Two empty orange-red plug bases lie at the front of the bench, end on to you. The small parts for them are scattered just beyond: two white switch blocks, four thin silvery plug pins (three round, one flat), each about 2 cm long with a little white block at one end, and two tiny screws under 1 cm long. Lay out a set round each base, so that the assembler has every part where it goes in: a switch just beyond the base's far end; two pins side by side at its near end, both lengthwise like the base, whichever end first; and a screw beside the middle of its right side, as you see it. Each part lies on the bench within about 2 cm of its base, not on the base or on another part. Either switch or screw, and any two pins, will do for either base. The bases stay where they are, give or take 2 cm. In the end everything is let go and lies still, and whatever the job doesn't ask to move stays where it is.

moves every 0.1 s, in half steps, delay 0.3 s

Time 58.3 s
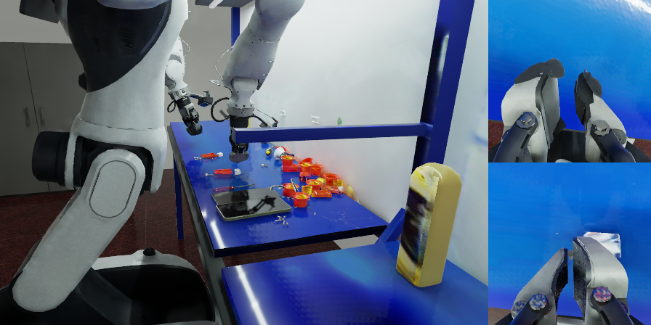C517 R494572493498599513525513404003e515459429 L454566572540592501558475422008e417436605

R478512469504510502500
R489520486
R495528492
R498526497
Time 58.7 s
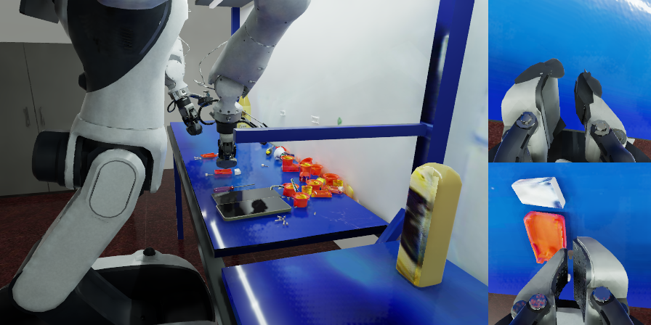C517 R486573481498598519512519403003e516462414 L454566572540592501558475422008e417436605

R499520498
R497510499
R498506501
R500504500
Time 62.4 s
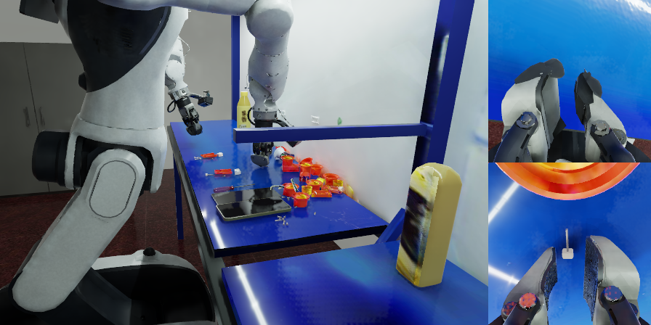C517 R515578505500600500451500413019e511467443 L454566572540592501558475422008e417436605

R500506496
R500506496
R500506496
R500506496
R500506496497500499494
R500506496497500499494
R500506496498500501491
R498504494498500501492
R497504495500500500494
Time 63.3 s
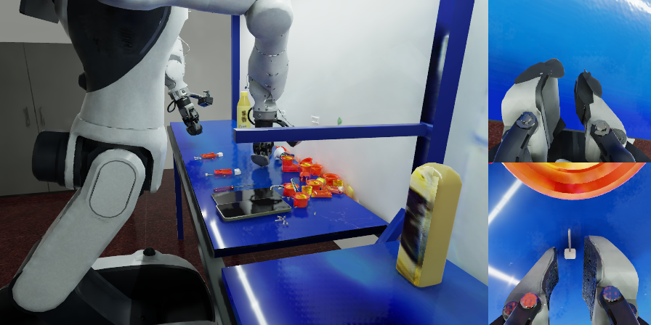C517 R515578506500600500451500413015e511467443 L454566572540592501558475422008e417436605

R497504495500500500495
R495504496498500501495
R495504496498500501495
R495482496498500501504
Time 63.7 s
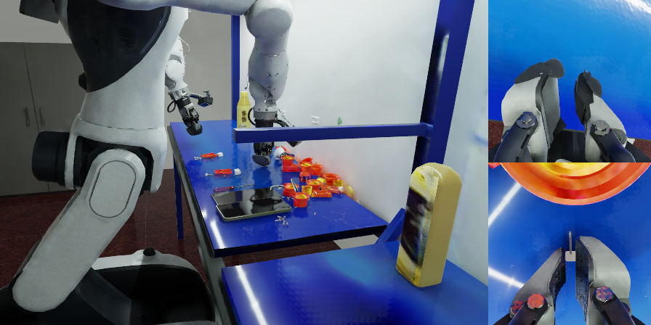C517 R515579506500600500451500413006e511467443 L454566572540592501558475422008e417436605

R496460498
R501466502
R504486502
hold
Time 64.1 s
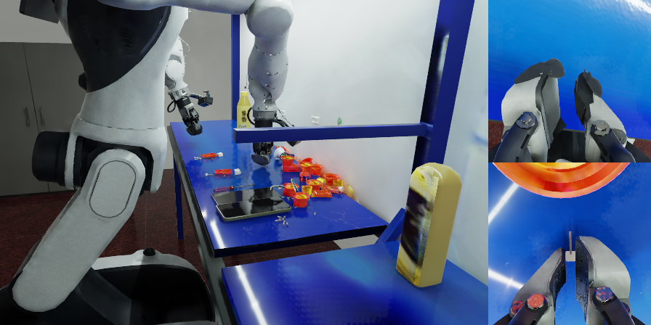C517 R515578505500600499451499413006e511466443 L454566572540592501558475422008e417436605

hold
R474496488504490500500
R450492477506480498500
R419492466509468499500
R403496460512460497500
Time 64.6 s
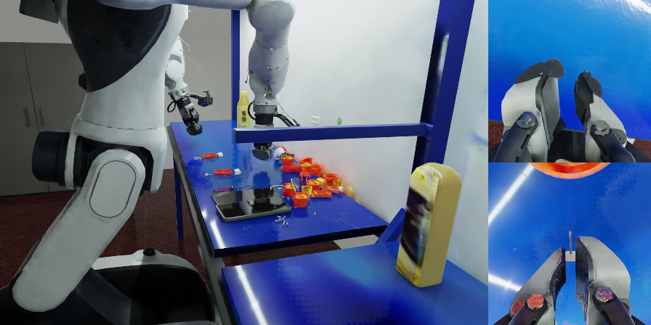C517 R515574505501600499452500412006e512463442 L454566572540592501558475422008e417436605

R392498453512458500500
R391498451512458500500
R394498454512458500500
R393500452511458502500
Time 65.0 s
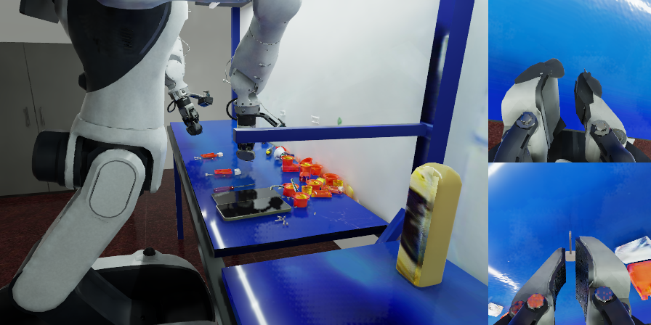C517 R500573499503600507473508404006e514460435 L454566572540592501558475422008e417436605

R412502459510466501500e504518476
R425504465508472502500e503524479
R446508475505482504500
R462510482502488503500
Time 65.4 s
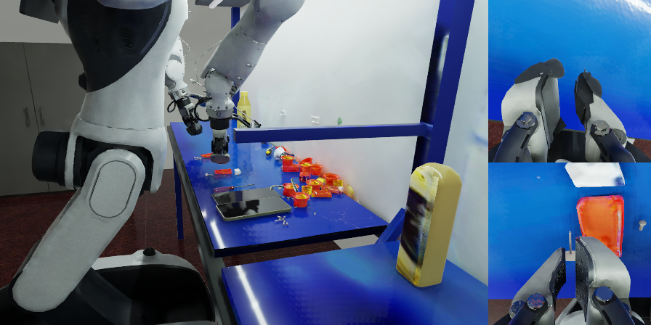C517 R480573491501599517502517401006e515459431 L454566572540592501558475422008e417436605

R483518492
R488526496
R494524499
R496518498
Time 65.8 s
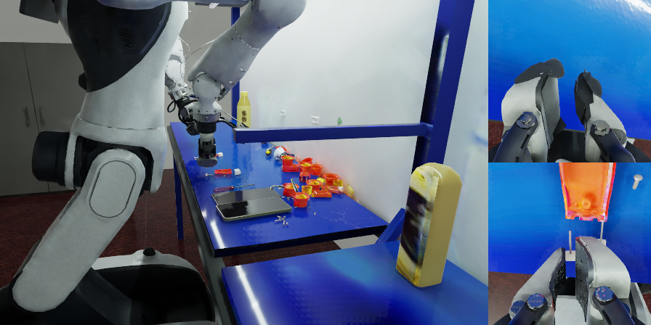C517 R472574487498598520514520403006e515462429 L454566572540592501558475422008e417436605

R497508499
R497504499
hold
hold
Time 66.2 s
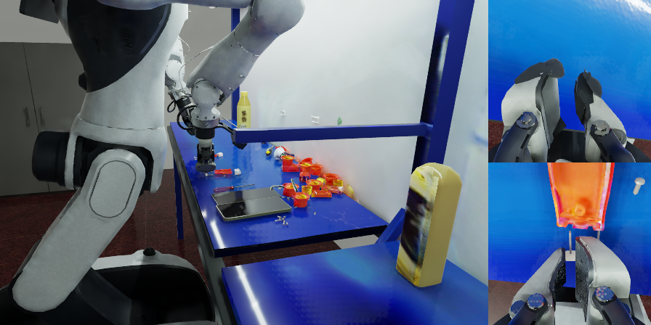C517 R471578486497598520515520403006e515465430 L454566572540592501558475422008e417436605

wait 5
R500500500500500500514
R500498500500500500507
R500480500
R501462502
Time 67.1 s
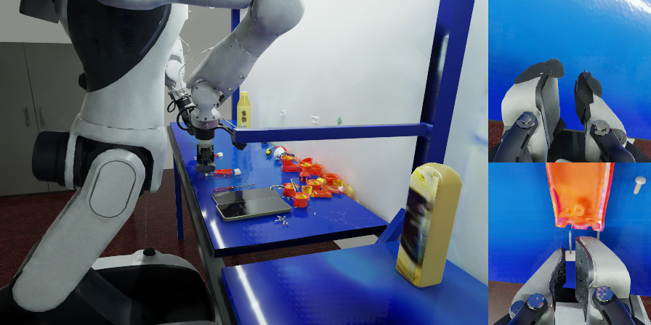C517 R470578486497598520514520403007e515465430 L454566572540592501558475422008e417436605

R513464482502512496500
R523474462503522493500
R531478430503532493500
R539474416504540491500e502494392
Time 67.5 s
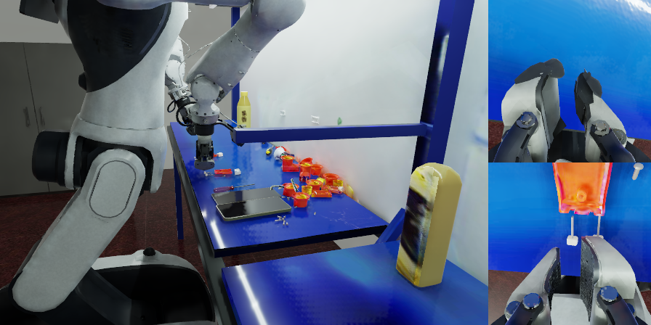C517 R470575486496598519514520403013e515463429 L454566572540592501558475422008e417436605

R535478418500538493500e496498398
R525482434501530494500
R517486456501520494500
R512490471501512497500
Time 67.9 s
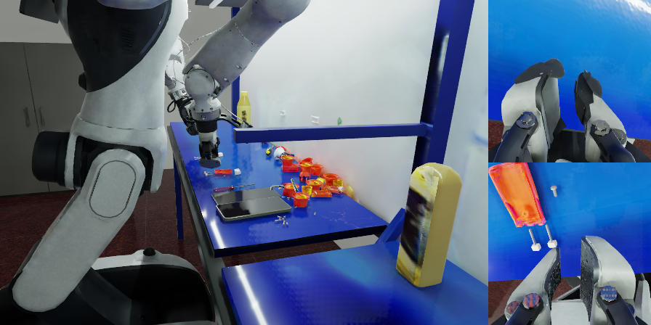C517 R477570473508597522492522403013e516461414 L454566572540592501558475422008e417436605

R506494487500506500500
R504496495
hold
hold
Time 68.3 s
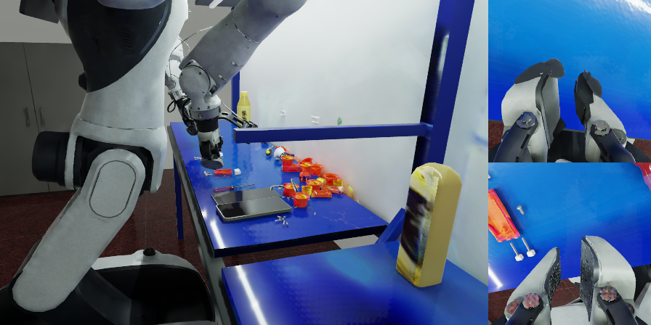C517 R480568465513597521480523405013e515460403 L454566572540592501558475422008e417436605

hold
hold
hold
hold
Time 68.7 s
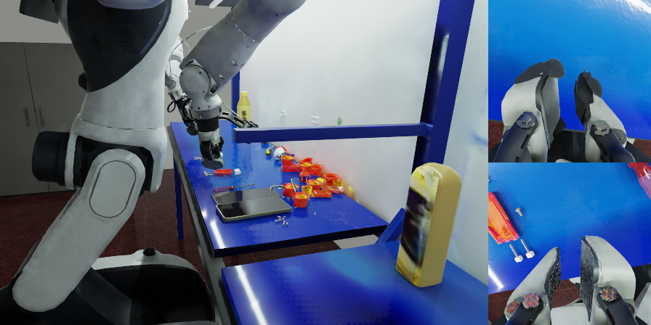C517 R480567464513597521479523405013e515460403 L454566572540592501558475422008e417436605

hold
hold
hold
hold
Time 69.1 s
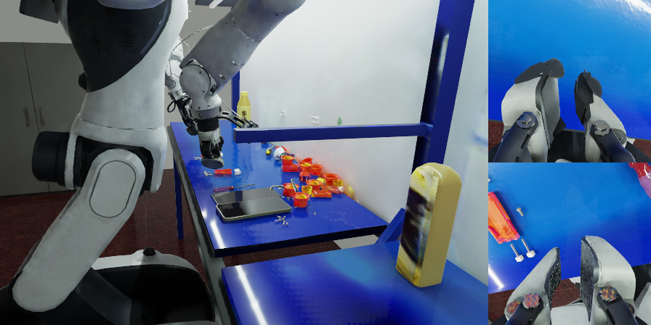C517 R480567464513597521479523405013e515460403 L454566572540592501558475422008e417436605

hold
hold
hold
hold
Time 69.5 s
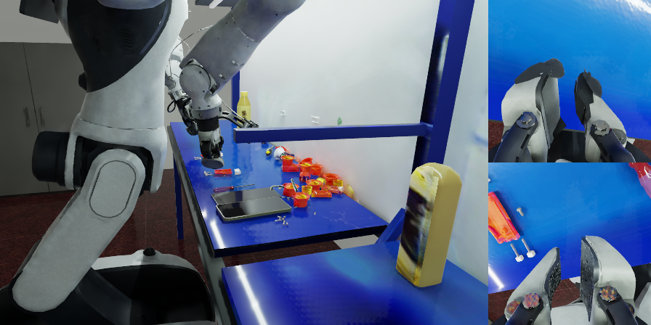C517 R480567464513597521479523405013e515460403 L454566572540592501558475422008e417436605

done
